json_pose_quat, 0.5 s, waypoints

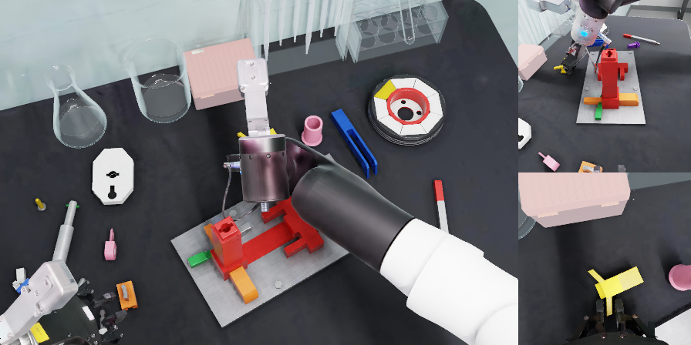R 619 -29 23, 50 -6 -87, -14 -99 0, 14. L 406 217 103, 32 -71 -62, -93 -38 -5, 21. Camera 93 86 1089, 42 -10 -90, -23 -97 0
{"right": {"position": [0.619, -0.029, 0.023], "rotation": [0.016, 0.963, -0.066, 0.259], "gripper": 0.014}, "left": {"position": [0.406, 0.217, 0.103], "rotation": [0.224, 0.742, -0.512, 0.371], "gripper": 0.021}}

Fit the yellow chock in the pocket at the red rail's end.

{"right": {"position": [0.622, -0.029, 0.024], "gripper": 0.000}, "left": {"position": [0.405, 0.217, 0.103]}}
